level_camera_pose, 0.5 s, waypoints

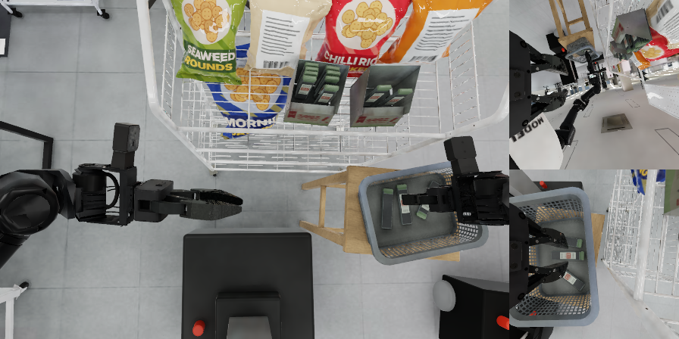R 447 761 8, 0 100 1, 100 0 9, 36. L -16 504 -7, 100 -1 -7, -3 -96 -28, 43. Camera 697, 3 99 11, 100 -3 0
R612690252500600501600500509036 L496626248600499493497404472043

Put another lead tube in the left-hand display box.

R613692253500600500600500508040
